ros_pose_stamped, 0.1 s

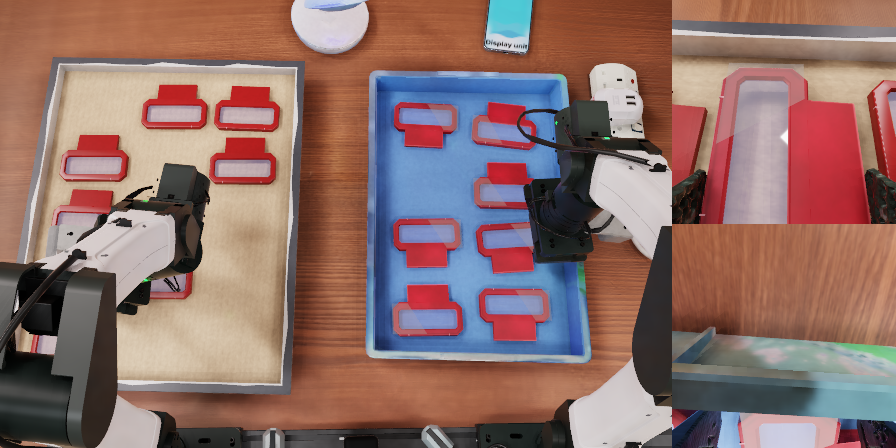R 287 -260 16, -2 2 -100, -100 -4 2, 63. L 238 351 51, 2 77 -63, 100 -3 0, 70. Camera 35 22 888, 30 0 -95, -1 -100 -1
right_pose: {position: {x: 0.2874, y: -0.2605, z: 0.0164}, orientation: {x: -0.722, y: 0.692, z: 0.016, w: 0.002}}
right_gripper: {position: 0.0635}
left_pose: {position: {x: 0.2376, y: 0.3511, z: 0.0512}, orientation: {x: -0.648, y: -0.630, z: -0.307, w: 0.298}}
left_gripper: {position: 0.0700}

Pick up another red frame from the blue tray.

right_pose: {position: {x: 0.2850, y: -0.2602, z: 0.0143}, orientation: {x: -0.723, y: 0.691, z: 0.018, w: 0.001}}
right_gripper: {position: 0.0628}
left_pose: {position: {x: 0.2361, y: 0.3501, z: 0.0494}, orientation: {x: -0.653, y: -0.627, z: -0.301, w: 0.298}}
left_gripper: {position: 0.0546}
